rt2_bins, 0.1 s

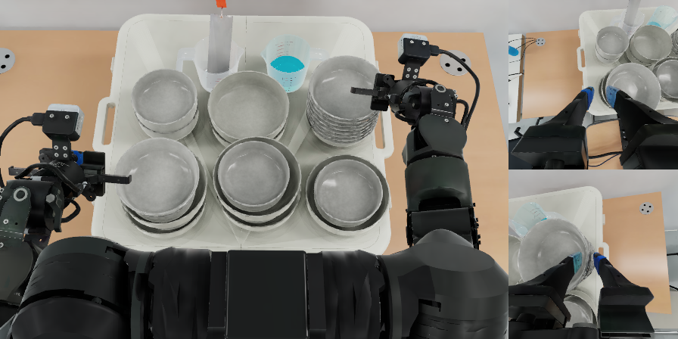R 462 -220 124, 64 12 -76, -1 -99 -16, 18. L 275 256 210, 67 -7 -74, -8 -100 2, 20. Camera -95 11 981, 42 0 -91, 1 -100 1

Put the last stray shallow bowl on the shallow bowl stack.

0 127 132 139 128 128 130 201 128 128 128 128 128 128 203
